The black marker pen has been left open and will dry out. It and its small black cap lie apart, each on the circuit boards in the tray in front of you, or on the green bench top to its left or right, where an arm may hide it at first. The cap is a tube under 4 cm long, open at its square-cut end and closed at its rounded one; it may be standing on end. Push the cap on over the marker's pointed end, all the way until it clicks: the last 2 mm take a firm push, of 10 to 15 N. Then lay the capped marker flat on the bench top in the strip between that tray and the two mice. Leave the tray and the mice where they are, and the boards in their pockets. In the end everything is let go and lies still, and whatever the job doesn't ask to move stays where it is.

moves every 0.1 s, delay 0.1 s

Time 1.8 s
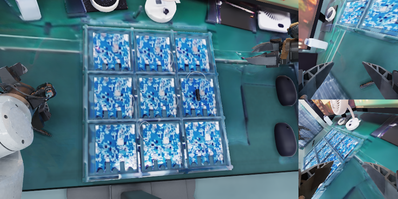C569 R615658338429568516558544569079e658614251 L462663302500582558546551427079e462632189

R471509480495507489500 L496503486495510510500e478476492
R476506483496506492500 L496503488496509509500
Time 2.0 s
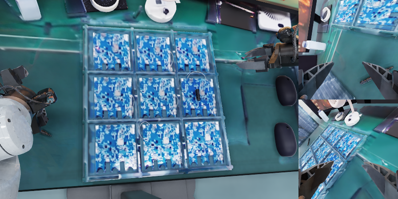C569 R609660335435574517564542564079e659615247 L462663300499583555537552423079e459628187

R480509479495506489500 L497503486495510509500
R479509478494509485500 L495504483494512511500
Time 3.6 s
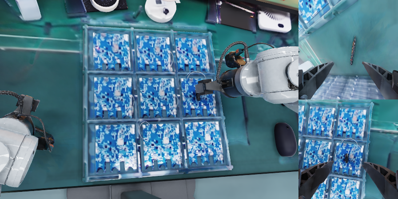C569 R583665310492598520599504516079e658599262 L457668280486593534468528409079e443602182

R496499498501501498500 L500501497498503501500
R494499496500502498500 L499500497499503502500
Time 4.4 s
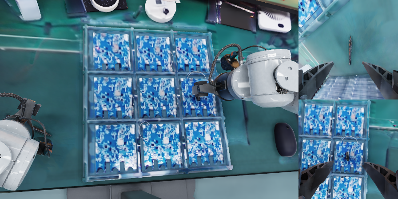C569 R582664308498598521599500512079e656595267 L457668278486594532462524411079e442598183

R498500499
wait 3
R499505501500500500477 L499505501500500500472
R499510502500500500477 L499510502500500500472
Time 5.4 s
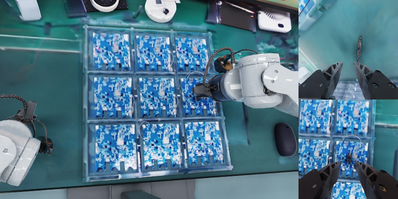C569 R580673309497598521599501513034e654596268 L455677280485594532462525411024e440597186

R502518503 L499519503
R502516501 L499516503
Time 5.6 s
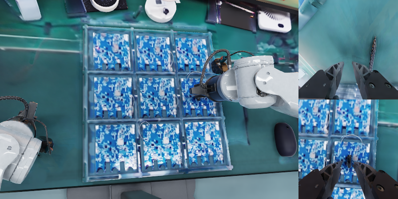C569 R581677310497598521599501513033e653597268 L455681281485594532462525411022e439596188

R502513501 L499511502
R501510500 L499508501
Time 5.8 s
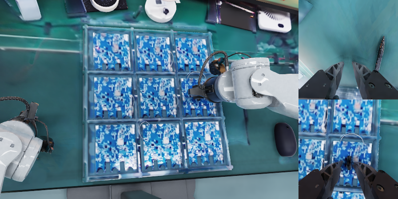C569 R581679310497598521599500513033e653597268 L455683281485594532462524411022e438596190

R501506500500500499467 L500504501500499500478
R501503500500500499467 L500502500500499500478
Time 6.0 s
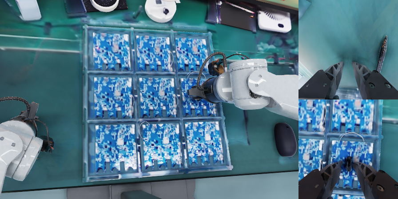C569 R581680310497598521599500513019e653598268 L455684281485594532463524411009e438596191

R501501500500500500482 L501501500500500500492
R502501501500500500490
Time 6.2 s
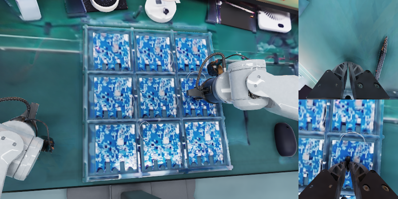C569 R580680310497598521599500513011e653598268 L455684281485594532463524410000e438596191

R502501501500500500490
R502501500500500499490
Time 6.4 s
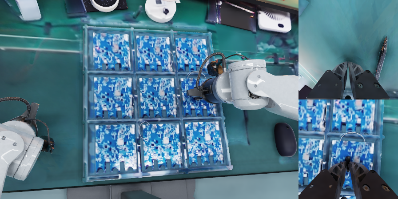C569 R580680310497598521599500513011e653598268 L455684281485594532463524410000e438596191

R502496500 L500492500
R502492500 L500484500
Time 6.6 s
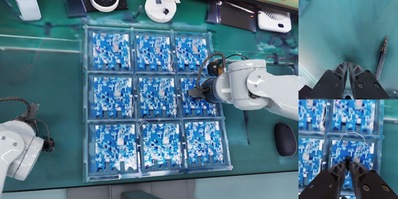C569 R580680310497598521599500513011e653598268 L455684281485594532463524410000e438596191

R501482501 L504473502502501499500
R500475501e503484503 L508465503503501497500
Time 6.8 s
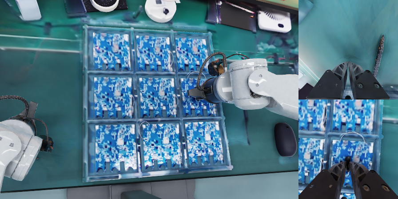C569 R581678310497598520599500513011e653596268 L455678281485594532462525411000e439597188

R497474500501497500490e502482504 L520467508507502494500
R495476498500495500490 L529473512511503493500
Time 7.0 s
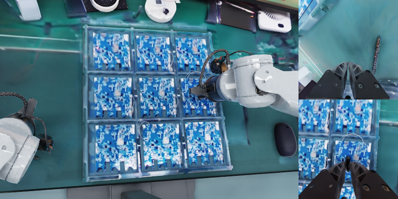C569 R580674309496598520599501514011e653594269 L457673282488593535462528412000e440598185

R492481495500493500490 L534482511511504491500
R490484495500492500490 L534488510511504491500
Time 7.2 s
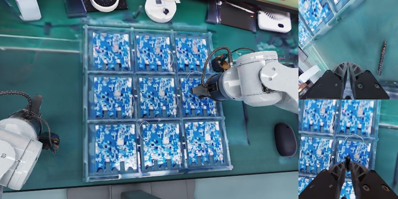C569 R578669308495598519598502519011e653592270 L465667286496589545462540417000e443600182

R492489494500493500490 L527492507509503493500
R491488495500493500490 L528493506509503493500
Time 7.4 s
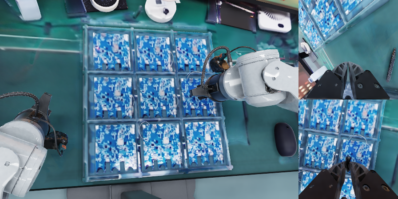C569 R576667307493598518597502524011e653591270 L471665288501586551462548421000e444601180

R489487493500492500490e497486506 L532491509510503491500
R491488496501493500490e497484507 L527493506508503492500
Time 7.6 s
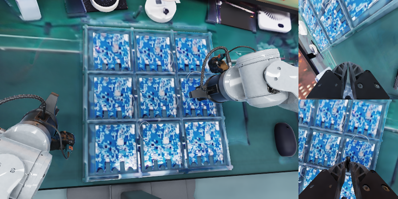C569 R574665305492598517596502529011e653589271 L477663290507581558463556426000e446602178

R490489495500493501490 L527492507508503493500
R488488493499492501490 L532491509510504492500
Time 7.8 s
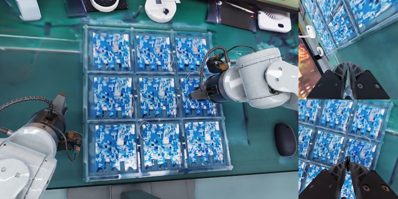C569 R573663304492598517595503532011e652587272 L481662292511578561464561429000e447603177

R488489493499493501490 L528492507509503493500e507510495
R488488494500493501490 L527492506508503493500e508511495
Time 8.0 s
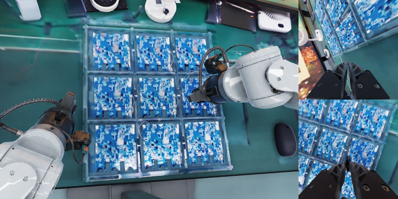C569 R570661302490598515592504538011e651586273 L488660294517572568466569436000e448605176

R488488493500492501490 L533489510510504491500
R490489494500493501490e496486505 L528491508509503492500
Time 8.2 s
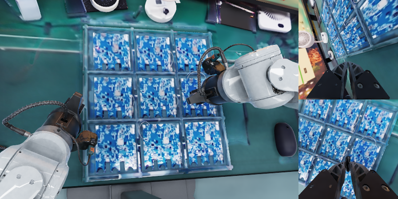C569 R568659300488598513590505543011e650584274 L494657297523565572468575442000e449607176

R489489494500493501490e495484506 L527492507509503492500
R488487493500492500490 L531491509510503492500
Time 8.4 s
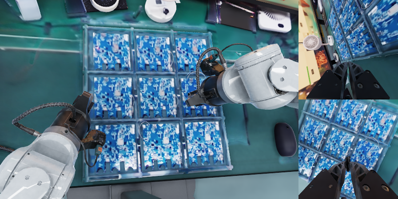C569 R566657299487598513588506547011e649582275 L499655299528558576471581449000e450609176

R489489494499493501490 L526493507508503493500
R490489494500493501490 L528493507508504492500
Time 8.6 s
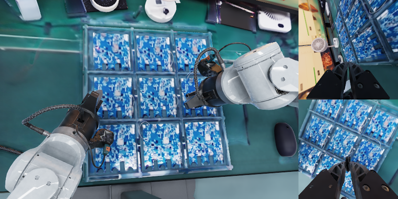C569 R564655298486598511586506551011e648580276 L505654301532552579474585455000e451611177

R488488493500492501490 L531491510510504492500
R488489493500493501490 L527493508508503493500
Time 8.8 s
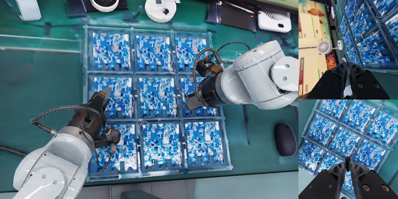C569 R563653296486598510584507554011e648580276 L509652302536546581477589461000e451613178

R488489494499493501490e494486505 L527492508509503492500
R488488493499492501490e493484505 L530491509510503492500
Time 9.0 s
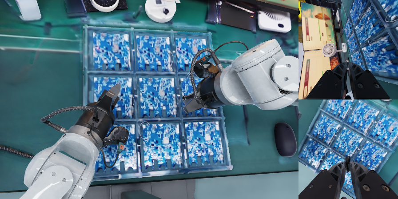C569 R560651295484598508581508558011e647578277 L515650304540538584480592467000e452616179

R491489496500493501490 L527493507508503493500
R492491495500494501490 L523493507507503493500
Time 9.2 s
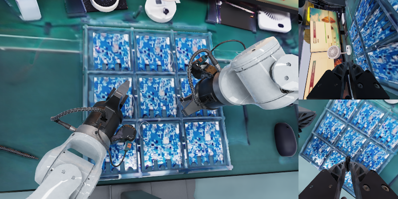C569 R558649293483598507577509563011e645575278 L522648307544528585485596476000e455621181

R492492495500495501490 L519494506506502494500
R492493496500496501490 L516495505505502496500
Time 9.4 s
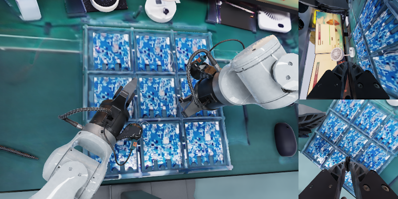C569 R557647292483598506575509566011e644574278 L526647308546522586489598481000e457624183

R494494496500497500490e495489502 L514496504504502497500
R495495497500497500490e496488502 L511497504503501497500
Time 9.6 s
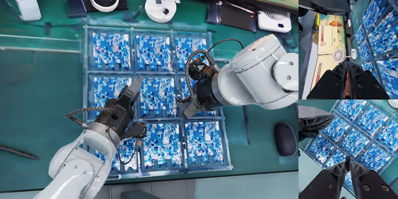C569 R555646291482598505573510567011e643573279 L528646309548519586490598484000e458626184

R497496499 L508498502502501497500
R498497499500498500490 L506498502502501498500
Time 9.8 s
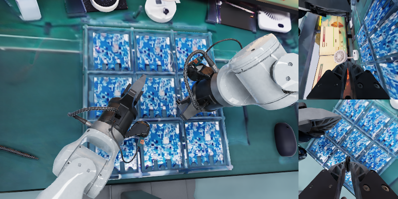C569 R555646291482598505572510568011e643571279 L530645310549516586492599486000e459627184

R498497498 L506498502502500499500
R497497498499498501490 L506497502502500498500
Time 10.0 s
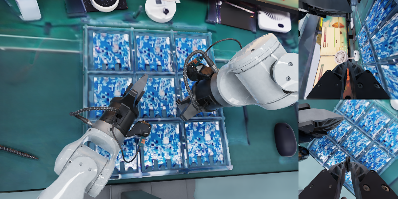C569 R555645291482598505572510569011e643571279 L531645310549515586493599487000e460628185

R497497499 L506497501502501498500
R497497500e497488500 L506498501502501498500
